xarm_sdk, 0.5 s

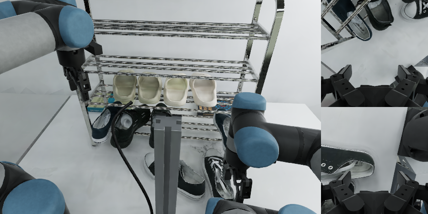R 164 -196 126, -16 -2 -99, -97 -16 16, 85. L 322 307 335, -2 3 -100, -68 -74 -1, 85. Camera -244 -20 693, 82 9 -57, 10 -99 0
right.set_servo_cartesian([164.5, -196.2, 126.2, 170.8, 0.2, -80.5])
right.set_gripper_position(849)
left.set_servo_cartesian([322.1, 306.7, 335.1, -179.5, 1.9, -42.6])
left.set_gripper_position(850)

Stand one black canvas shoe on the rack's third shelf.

right.set_servo_cartesian([162.7, -196.9, 108.5, 170.7, 0.2, -80.6])
right.set_gripper_position(442)
left.set_servo_cartesian([322.0, 306.8, 335.0, -179.5, 1.9, -42.6])
